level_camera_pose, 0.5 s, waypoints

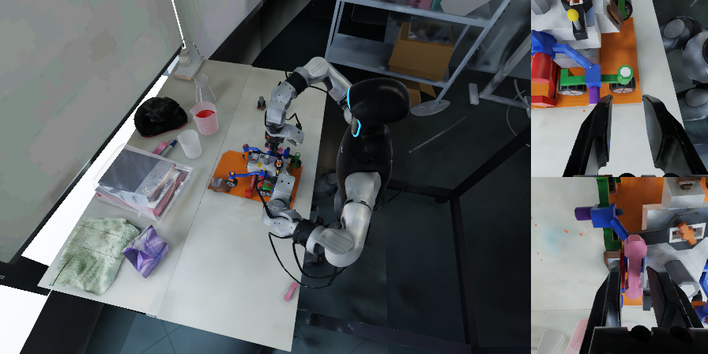R 30 752 592, 0 100 2, -30 2 -96, 20. L 57 776 417, 22 69 69, 94 3 -33, 23. Camera 902, 0 85 53, 100 0 0
R507688398500600502470502404020 L514694354522569569594503467023

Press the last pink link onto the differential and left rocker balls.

R512685404508594468451475416022 L522714324499599514586508449024
